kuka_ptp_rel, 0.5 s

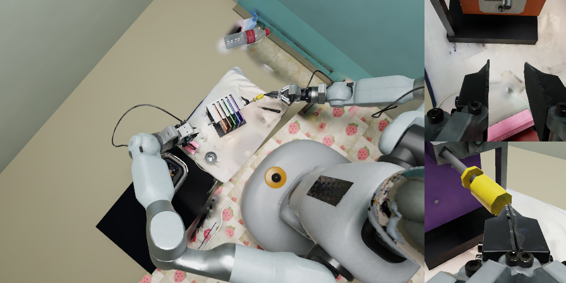R joints -92 26 8 102 41 28 -4, 371 -251 165, 80 52 -30, 55 -84 0, 0. L joints -30 -64 102 -59 -58 -18 58, 504 65 177, -23 -57 -79, -93 37 0, 23. Camera 347 147 1286, 7 -8 -99, -78 -63 0

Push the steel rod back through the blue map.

R: PTP_REL {A1 0.74, A2 1.13, A3 -0.28, A4 0.36, A5 -0.91, A6 -0.69, A7 0.32}
L: GRIP(24.4)
